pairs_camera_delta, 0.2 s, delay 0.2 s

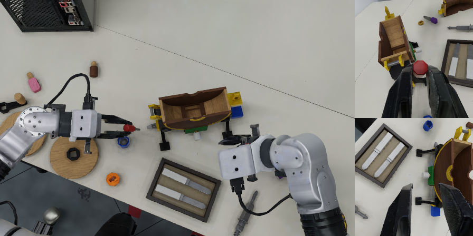R 91 65 757, -59 6 81, -18 -98 -7, 26. L -104 20 802, 93 7 36, -4 100 -8, 14. Camera 942, 0 -30 -95

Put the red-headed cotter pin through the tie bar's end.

R: position x=+0 y=+0 z=+0 rotation rx=+0.1 ry=+0.0 rz=+0.0 grip=+1 | L: position x=+2 y=-36 z=+46 rotation rx=-10.6 ry=-19.5 rz=+5.3 grip=-14
